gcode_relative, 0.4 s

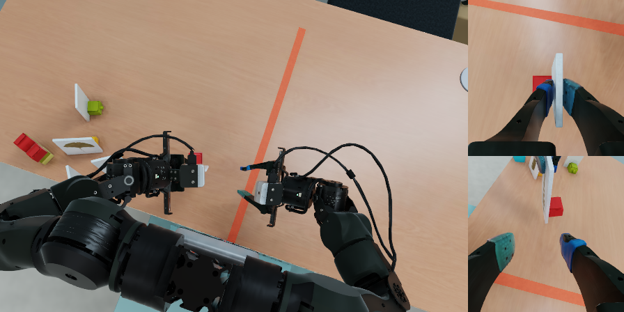R 212 5 141, -1 92 -39, 92 17 36, 42. L 198 118 150, 43 -45 -79, -90 -30 -32, 5. Camera 21 -35 1050, 25 8 -96, 31 -95 0

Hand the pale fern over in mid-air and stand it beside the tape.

T1 G91 G1 X-1.0 Y2.7 Z-0.4 A0.2 B0.0 C0.1 S41.3
T2 G91 G1 X-6.7 Y-26.5 Z2.3 A0.2 B-1.1 C-4.8 S0.0
